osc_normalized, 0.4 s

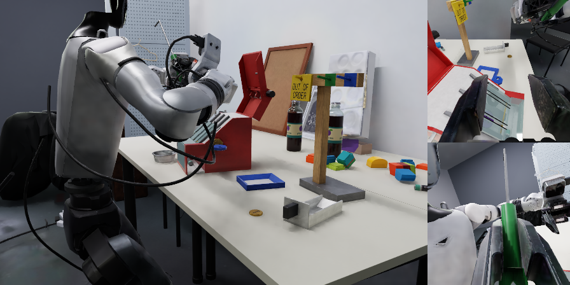R 180 -10 291, -23 92 33, 90 33 -29, 16. L 258 110 228, 4 -98 -17, -100 -4 0, 43. Camera -95 -803 259, 42 89 -19, 91 -42 -1

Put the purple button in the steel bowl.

[0.000, 0.000, 0.000, 0.000, 0.000, 0.000, 1.00, 0.120, 0.406, -0.160, 0.482, 0.088, 0.360, -0.08]
